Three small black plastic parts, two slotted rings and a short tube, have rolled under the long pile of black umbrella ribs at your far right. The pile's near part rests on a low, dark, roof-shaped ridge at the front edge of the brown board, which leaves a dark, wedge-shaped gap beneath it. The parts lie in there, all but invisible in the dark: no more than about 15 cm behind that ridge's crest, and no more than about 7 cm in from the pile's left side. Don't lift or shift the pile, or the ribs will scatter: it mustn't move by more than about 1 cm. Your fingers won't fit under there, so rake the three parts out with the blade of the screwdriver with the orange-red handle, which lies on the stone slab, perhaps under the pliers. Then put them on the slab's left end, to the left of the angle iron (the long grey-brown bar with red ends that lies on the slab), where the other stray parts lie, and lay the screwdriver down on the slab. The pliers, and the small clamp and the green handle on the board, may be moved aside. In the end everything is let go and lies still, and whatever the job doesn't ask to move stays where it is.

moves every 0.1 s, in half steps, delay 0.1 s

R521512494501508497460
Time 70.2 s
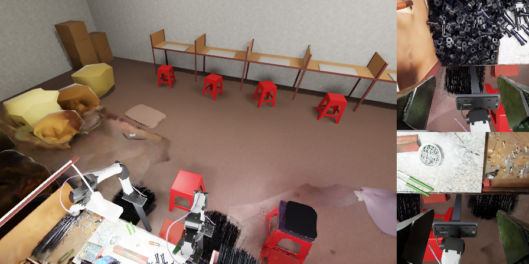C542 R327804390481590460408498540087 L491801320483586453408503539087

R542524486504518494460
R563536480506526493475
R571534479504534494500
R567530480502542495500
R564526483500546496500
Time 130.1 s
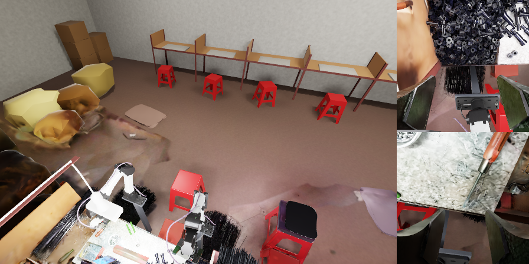C542 R328858399490594468402496520056 L491801320483586453408503539087

R434496519494490496500
R428490513490490497500
R422482509489490498500
R422482509487490499500
R425484510487490501500
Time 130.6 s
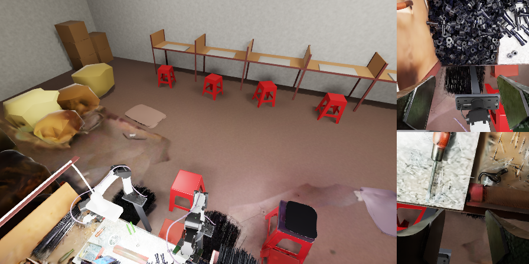C542 R312861406490595470403498524056 L491801320483586453408503539087

R427490511489490500500
R425492510489492500500
R422492509489492500500
R420498510487494501500
R424500508487494501500
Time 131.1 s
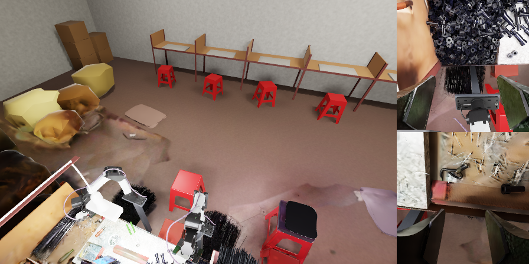C542 R296863413490595470404498527056 L491801320483586453408503539087

R448498499487492501500
R453498495488492503500
R456496491488492503500
R450498494488494503500
R454498492488494503500
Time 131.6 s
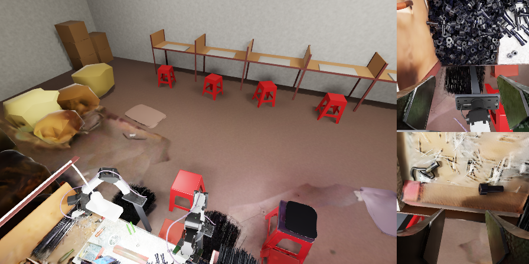C542 R287867417491595470404499529056 L491801320483586453408503539087

R464496490486494503500
R469492486486494503500
R472490488486494503500
R471490486488494503500
R473490487488494503500
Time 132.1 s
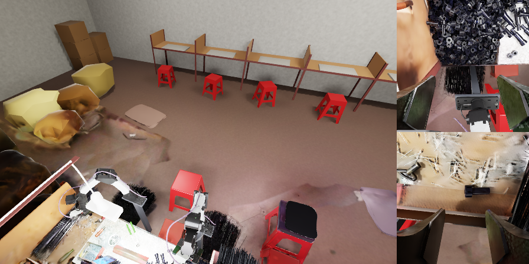C542 R282869418490595470404499529056 L491801320483586453408503539087

R473490487488496503500
R476492488488496503500
R480488486488496503500
R485486484488494503500
R486484482488494503500
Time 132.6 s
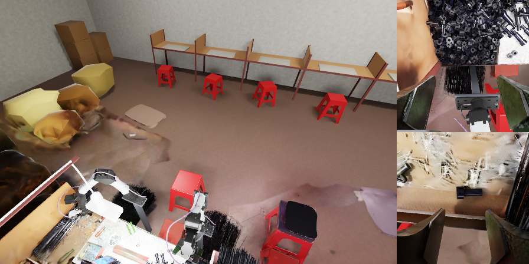C542 R280871419490595470405499530056 L491801320483586453408503539087

R488484481488494503500
R488484481488494503500
R489484483488494503500
R492486486490494502500
R496492491494496500500
R502496495
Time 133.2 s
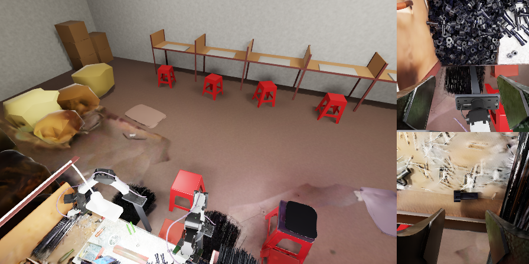C542 R278869417489593465404499528056 L491801320483586453408503539087

hold
R504500500
R503502503
R503500501
R499516498502504499500
R499528496502506499500
R498536494501508497500
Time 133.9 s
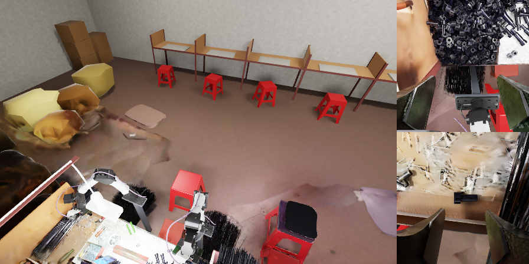C542 R278869416489593464404499527056 L491801320483586453408503539087

R499534496502508499500
R504534499502508499500
R506532500502506499500
R507534502502506499500
R507534502
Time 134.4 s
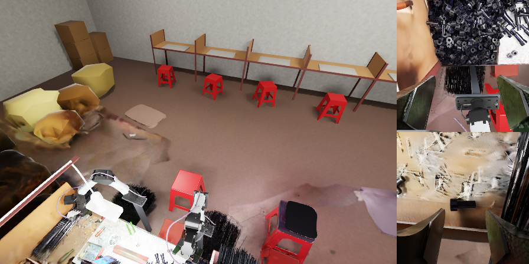C542 R277873416488593464404499529056 L491801320483586453408503539087

R508534503
R507530502
R507524502
R508520503
R510516503
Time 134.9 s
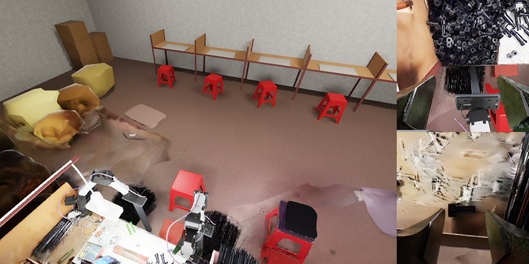C542 R277876416488592464404499529056 L491801320483586453408503539087

R510516505503504497500
R512516504503504497500
R512516504503504497500
R510514503
R505508502
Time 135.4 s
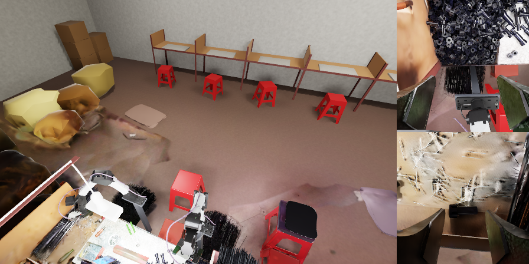C542 R278878416489593464405500531056 L491801320483586453408503539087

hold
hold
hold
hold
hold
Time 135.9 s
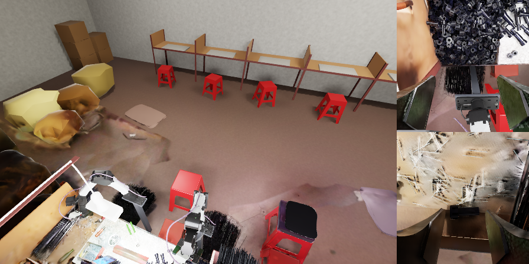C542 R278878416488593465405500531056 L491801320483586453408503539087

R500500500500500500460
R500498500500500500460
R500498500500500500460
R500498500500500500462
R500498500500500500462
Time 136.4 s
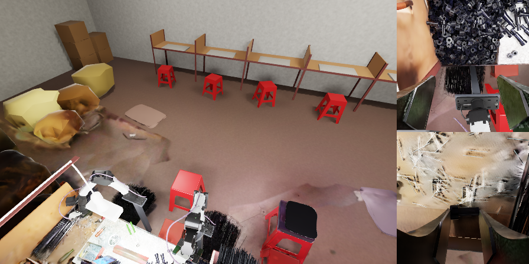C542 R278878416488593465405500531038 L491801320483586453408503539087

R500498500500500500462
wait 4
R500472500
R500446500
R510422494
R521402488499498503490
R547406477499496503490
R566420470499494503490
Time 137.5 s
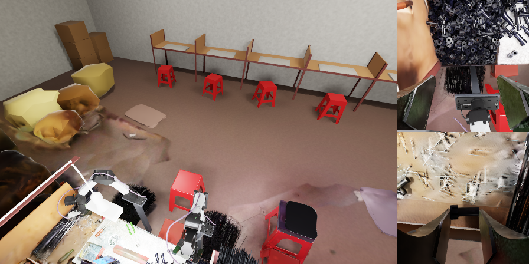C542 R280870414489593465405499530038 L491801320483586453408503539087

R580440469
R593460474501496497490
R595472478
R591474480501500497490
R588476478502500499490
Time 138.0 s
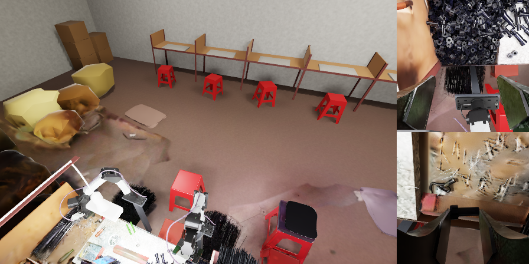C542 R296863406490593464403499524038 L491801320483586453408503539087

R588478478
R588482478500502500490
R586486479500502500490
R582488479
R581488477498502501490
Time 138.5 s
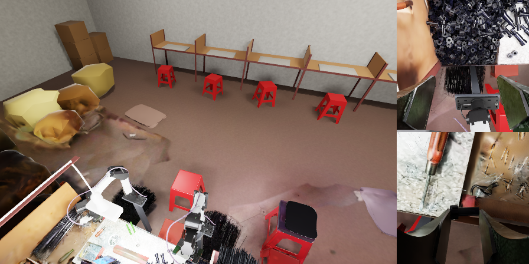C542 R315861400493594465402500519038 L491801320483586453408503539087

R579488476
R576488475497504503490
R573488473497504503490
R573488472495506504490
R570488470495506504490
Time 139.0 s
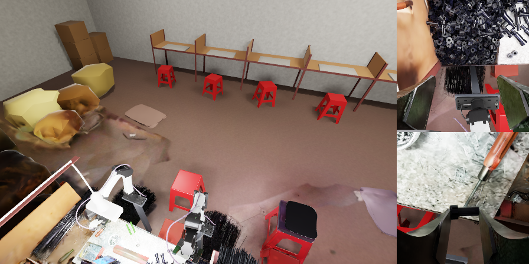C542 R333861395496594467401501515038 L491801320483586453408503539087

R569488469493506505490
R568488465493506505490
R568488465491508506490
R569488462491508506490
R569488462491508506490
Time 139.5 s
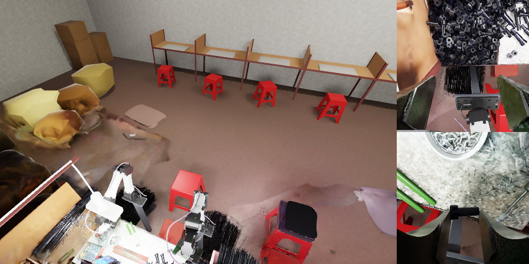C542 R350861389497595468401500510038 L491801320483586453408503539087

R568488460491508504490
R567488457491508504490
R566488450491508504490
R568484443488508503490
R571480440488508503490
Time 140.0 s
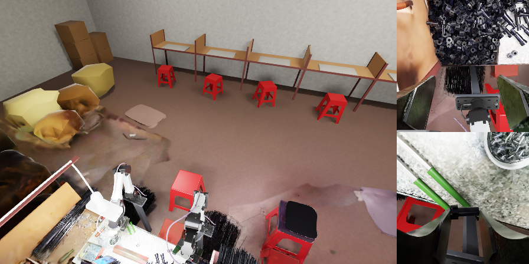C542 R367862386497595469400499507038 L491801320483586453408503539087

R573480439488508503490
R574482441488506503490
R574484443489506500490
R575484445489506500490
R577482444489506500490
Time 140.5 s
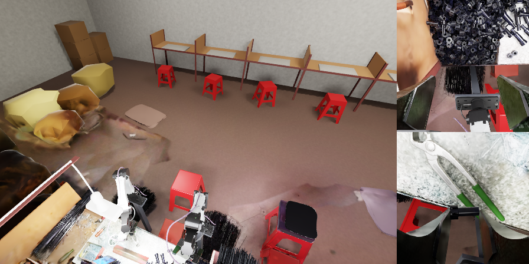C542 R383862378497595469400498505038 L491801320483586453408503539087

R578484446489504500490
R577484449492504501490
R575486451492504501490
R577488455494502502490
R575490460
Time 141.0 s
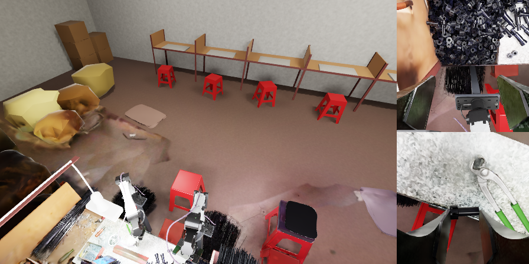C542 R401861370499594465400499502038 L491801320483586453408503539087

R573492463497502503490
R572492465
R570492466500502504490
R570492466500500504490
R570494466
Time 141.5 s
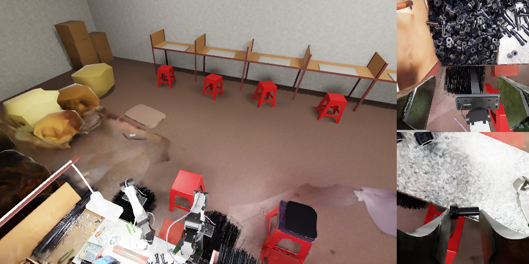C542 R419861362500593464400500499038 L491801320483586453408503539087

R566500470500500506490
R558506473500500506490
R538510481503502507490
R522516485503502507490
R514520486500504506490
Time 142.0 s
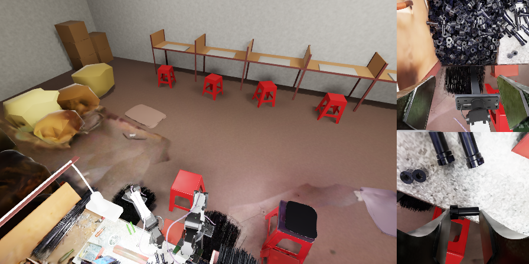C542 R432863357501593464400500497038 L491801320483586453408503539087

R511522485500502506490
R512518487
R509514486
R504512488
R501512487
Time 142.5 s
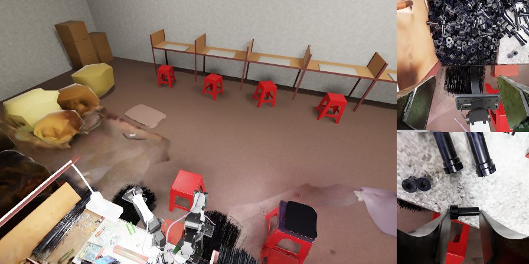C542 R435867356500594465400499497038 L491801320483586453408503539087

R503514486
R504516483
R506514483
R506506483494502500490
R507500480494502500490
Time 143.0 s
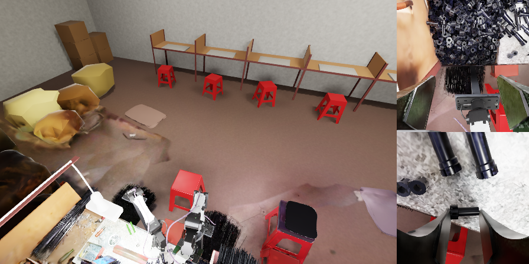C542 R434870357498595467400497497038 L491801320483586453408503539087

R507498480491502499490
R507498480493502498490
R506498483494502500490
R504498483494502500490
R505498485494502500490
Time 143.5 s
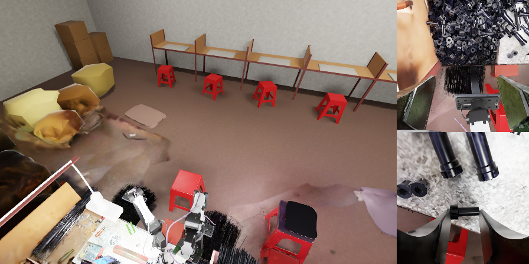C542 R435870355498594466400497498038 L491801320483586453408503539087

R504498488
R503498492
R502498495
hold
hold
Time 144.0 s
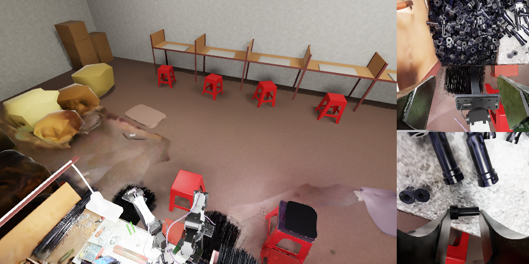C542 R435870354498593464400497499038 L491801320483586453408503539087

hold
R501510502
R501518502
R499518503
R496516506
R492516507503500503514
R491516510503500503514
R491516510503500503513
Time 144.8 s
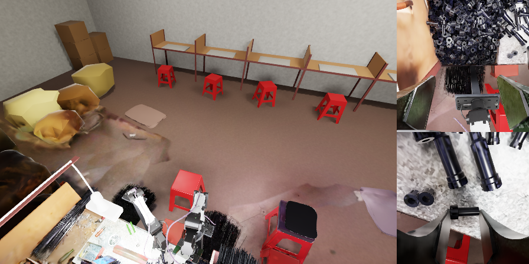C542 R436870353499593462400498499050 L491801320483586453408503539087

R491516510
R491512510
R494506507
hold
R500472500
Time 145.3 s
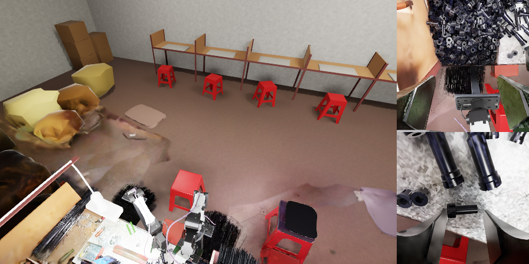C542 R435873354498593464400497499051 L491801320483586453408503539087

R500444500
R500416500
R500396500
R495390510503500501509
R490390523503500503509
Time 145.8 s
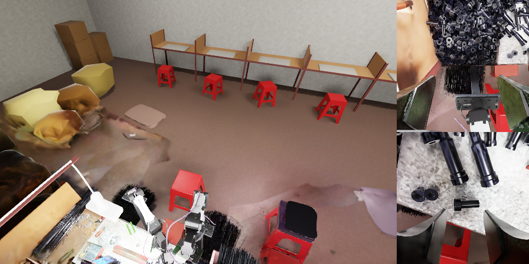C542 R437862352500592462400499499054 L491801320483586453408503539087

R485400532506500504506
R482410537506500504500
R483430533506500504500
R484446526
R486458518
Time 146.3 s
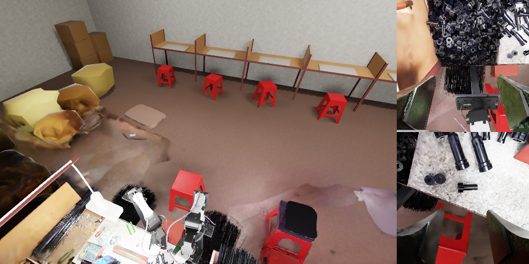C542 R437852354498593464400497498059 L491801320483586453408503539087

R489464515
R491464510
R493464509
R494466507
R496470506
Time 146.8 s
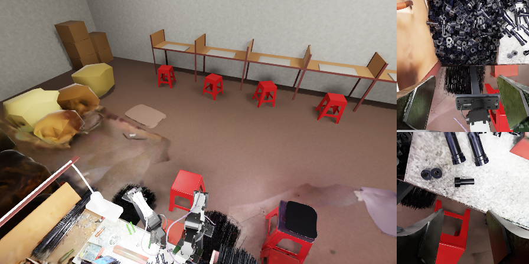C542 R436850356497594466400496498059 L491801320483586453408503539087

R497474503
R500480500
R502488499
hold
R502504499
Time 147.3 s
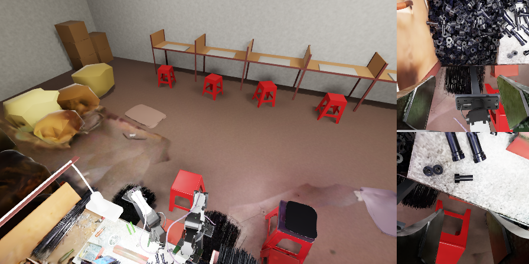C542 R436847356498593464400497499059 L491801320483586453408503539087

R502504499
R502504499
R502504499
R501504497
R501504497
R501504497
R500506500
R500506500
R500506500
R498506501
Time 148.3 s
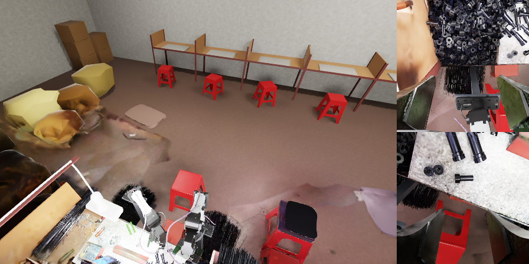C542 R436846356498593464400497499059 L491801320483586453408503539087

R498506501
R498506501
R498506501
R498506501
R498506501
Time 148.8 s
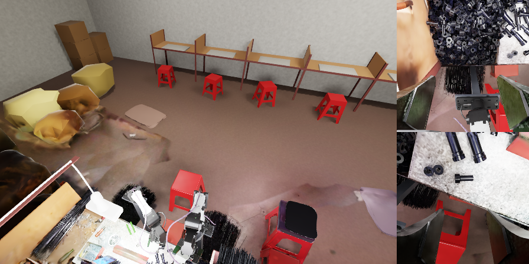C542 R436846356498593464400497499059 L491801320483586453408503539087

R498506501
R498506501
R498506501
R498506501
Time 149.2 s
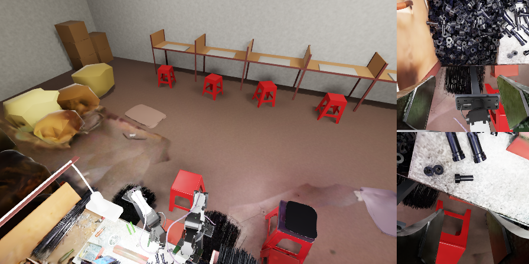C542 R436846356498593464400497499059 L491801320483586453408503539087

done
